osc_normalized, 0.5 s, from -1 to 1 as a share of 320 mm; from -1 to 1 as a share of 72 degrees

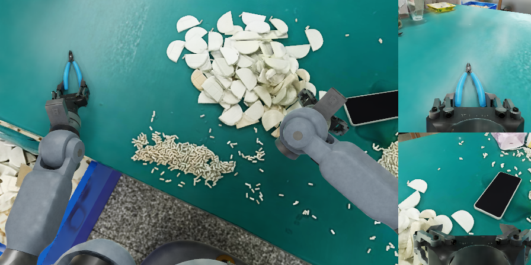R 592 -62 104, 59 -19 -78, -34 -94 -3, 102. L 401 620 8, 70 47 -54, 56 -83 0, 54. Camera 93 75 1179, 26 12 -96, 42 -91 0

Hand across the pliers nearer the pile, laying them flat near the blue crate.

[0.148, -0.211, -0.071, 0.005, 0.028, -0.396, -0.99, 0.002, 0.001, 0.002, 0.000, 0.000, 0.000, 0.75]
